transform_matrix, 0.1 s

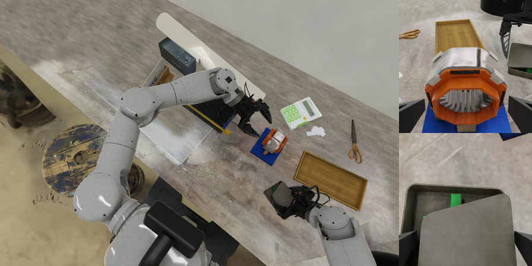R 366 -275 25, 19 47 -86, 93 -37 0, 89. L 529 -58 133, -3 -88 -47, -100 4 -1, 84. Camera 119 -26 954, 28 20 -94, 57 -82 0
right matrix: 0.320 0.929 0.187 0.366 0.804 -0.370 0.466 -0.275 0.502 0.001 -0.865 0.025; gripper: 0.089
left matrix: -0.027 -0.999 -0.033 0.529 -0.468 0.042 -0.883 -0.058 0.883 -0.009 -0.468 0.133; gripper: 0.084

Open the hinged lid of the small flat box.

right matrix: 0.318 0.930 0.187 0.368 0.805 -0.369 0.465 -0.273 0.501 0.003 -0.865 0.022; gripper: 0.090
left matrix: -0.027 -0.999 -0.032 0.529 -0.468 0.041 -0.883 -0.058 0.883 -0.008 -0.468 0.132
